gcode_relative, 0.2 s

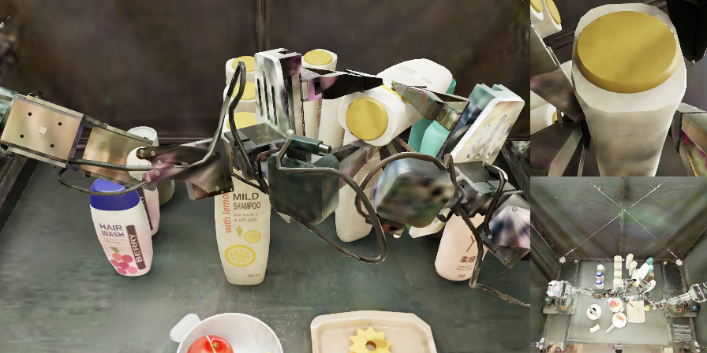R 130 -130 286, 86 51 6, 10 -30 95, 39. L 104 -105 300, 39 -92 -3, 27 8 96, 51. Camera -303 -12 577, 75 2 -66, 1 -100 -1

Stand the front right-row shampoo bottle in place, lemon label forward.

T1 G91 G1 X0.0 Y0.0 Z0.0 A0.1 B-0.1 C0.0 S0.0
T2 G91 G1 X3.8 Y11.5 Z-5.9 A0.0 B0.0 C0.0 S52.2
